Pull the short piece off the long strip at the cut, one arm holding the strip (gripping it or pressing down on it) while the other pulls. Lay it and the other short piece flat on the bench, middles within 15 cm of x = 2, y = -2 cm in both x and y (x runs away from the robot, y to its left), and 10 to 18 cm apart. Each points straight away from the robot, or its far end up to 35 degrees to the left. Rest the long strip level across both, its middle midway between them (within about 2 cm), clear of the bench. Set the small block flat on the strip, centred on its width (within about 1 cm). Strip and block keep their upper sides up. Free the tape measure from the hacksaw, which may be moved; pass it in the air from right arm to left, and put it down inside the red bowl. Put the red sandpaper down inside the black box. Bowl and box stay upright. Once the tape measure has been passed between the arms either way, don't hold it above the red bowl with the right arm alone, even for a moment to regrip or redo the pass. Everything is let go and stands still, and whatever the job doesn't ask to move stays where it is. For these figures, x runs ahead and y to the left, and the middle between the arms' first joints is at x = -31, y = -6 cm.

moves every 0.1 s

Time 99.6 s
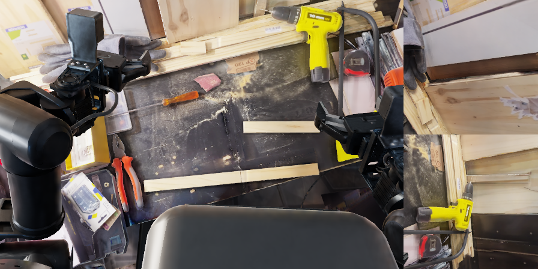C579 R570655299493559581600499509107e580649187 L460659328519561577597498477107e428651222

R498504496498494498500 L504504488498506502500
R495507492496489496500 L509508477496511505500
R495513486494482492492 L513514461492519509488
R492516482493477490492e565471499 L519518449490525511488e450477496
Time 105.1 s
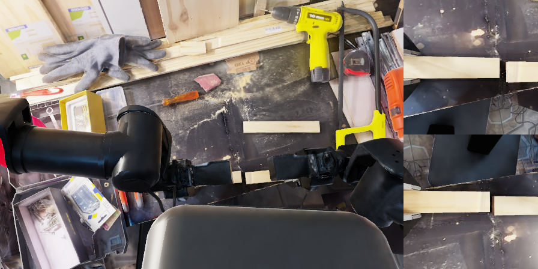C579 R554703264474597495490502599028e627616222 L494706260526597502509500400028e411623261

R508470506 L500487500e500492508
R507474507 L501474501
R505485506 L506467504
R504494506 L505469504
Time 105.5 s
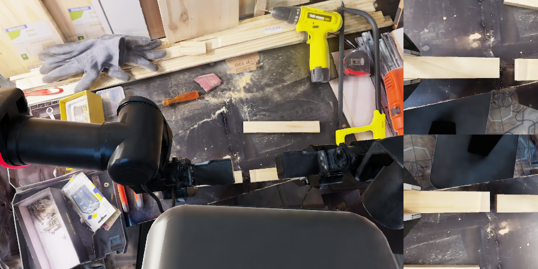C579 R555693265474597496490501599028e630612221 L494697259525597501509499400028e411620264

R504498504 L505481503
R503498504 L504492503e501492506
R503498504 L502497500e500493505
R503498504
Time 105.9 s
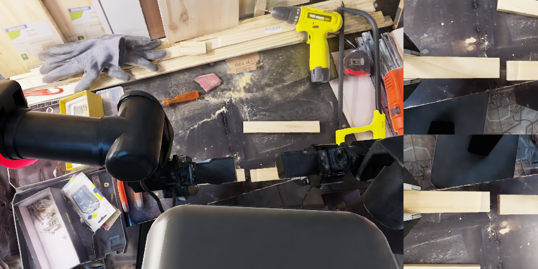C579 R555693265474597496490501600028e630612221 L495694260525597502509500400028e412618266

R502499503
R501499502
hold
hold
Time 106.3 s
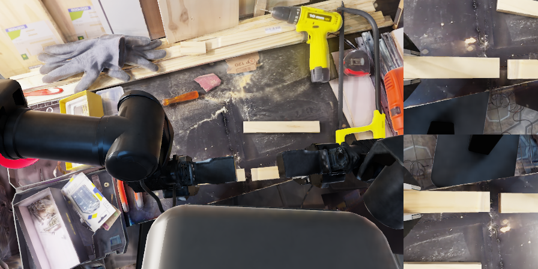C579 R556693266475597497490501600028e630611221 L495694260526597502509500400028e412618266

hold
hold
R492501503501493500490 L498491500
R484501505500486500490 L495482500
R471502507499478501490 L480473501501499500490
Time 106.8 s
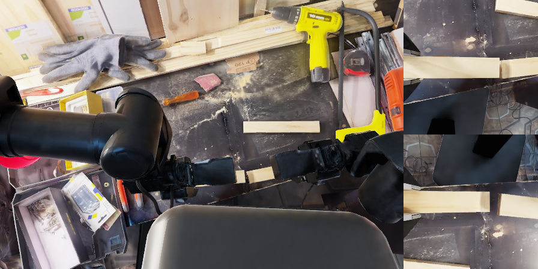C579 R552693267476597493476501597028e628614225 L493689259526597501509499400028e409615265

R464502512500473501490 L467468500e467467492
R461501513500471500490 L453473498501497500490e454460478
R460501514501470500490 L444479496501496500490
R459501514501470501490 L444484493501496501490
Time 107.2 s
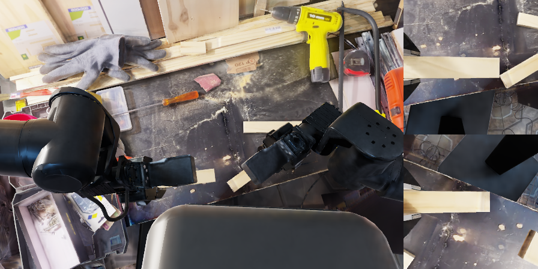C579 R539693271479597485442500581028e620619237 L477679258526596502512499401028e393603257

R460501514500470500490 L450486494501497501490
R460501515500470500490 L464490495
R460501515501470500490 L476493495500498500490
R460501514501471500490 L489497497
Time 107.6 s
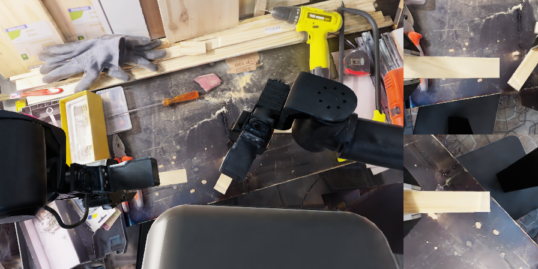C579 R521694278489597477410500544028e603622254 L461675257526596504515500401028e380591240

R460501514500470500490 L495499499
R460501514500470500490
R460501515501470500490
R465505512501473500490
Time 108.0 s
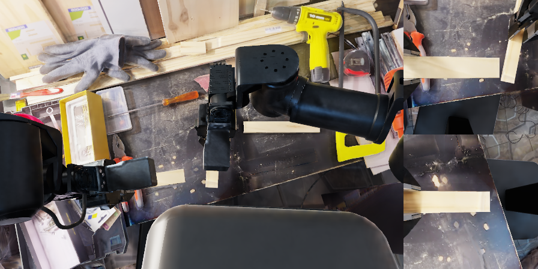C579 R508695282498597474400499506028e584620266 L461675257526596504515500401028e380591239

R469508511501476499490
R481517507500486499490
R490523503500496499490
R499522499
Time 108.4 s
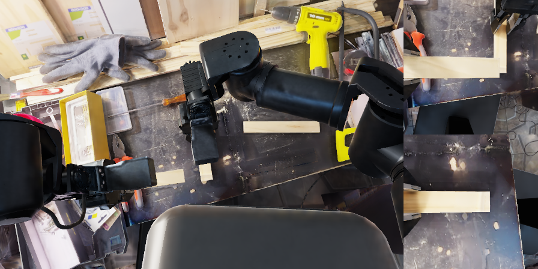C579 R499701287504597475401500485028e567619271 L461675257526597504515500401028e380590239

R499517496
R500509497500500500522
R500504497500500500522
R500502497499500500519
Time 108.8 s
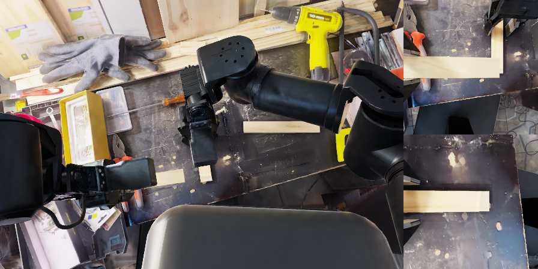C579 R499704286504597475401500485046e566620270 L461675257526597504515500401028e380590238

R501502498499500500505
R500501498
R500501498
R500501498
hold
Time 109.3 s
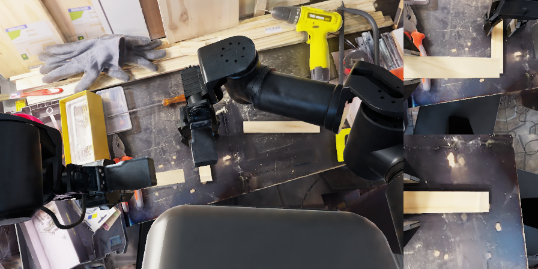C579 R499705286504597475401500485049e566620270 L461675257526597504515500401028e380590238

hold
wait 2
R500489500
R500478500
R508470505501505500500
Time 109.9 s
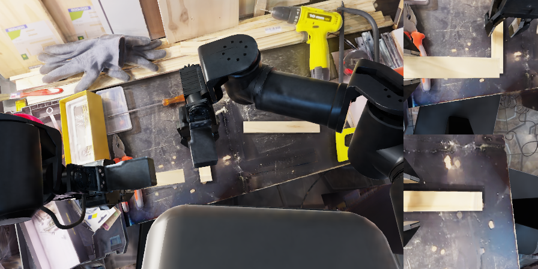C579 R500699285504596474401500486049e569620270 L461675257526597504515500401028e380590238

R517468507501511500500
R525478508501520500500
R527489508501527500500
R532496505500530500500
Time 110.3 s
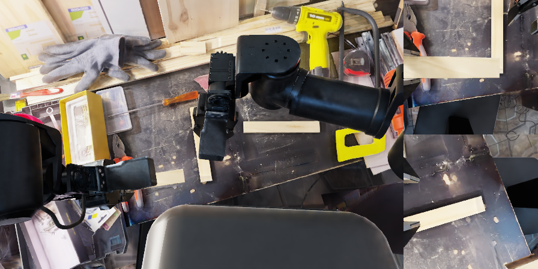C579 R507692287498597475401501512049e583619268 L461675257526597504515500401028e380590238

R534498504500530501500
R536499505500530501505
R536499505500529500505
R535498505500529500505
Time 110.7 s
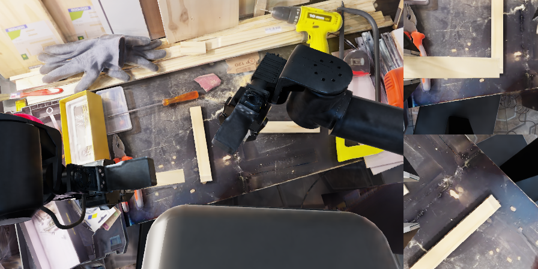C579 R522691290485597479419500558053e602621256 L461675257526597504515500401028e380590238

R534498506500530500500
R535498505499530500500
R535498505500529500500
R535499505500529500500
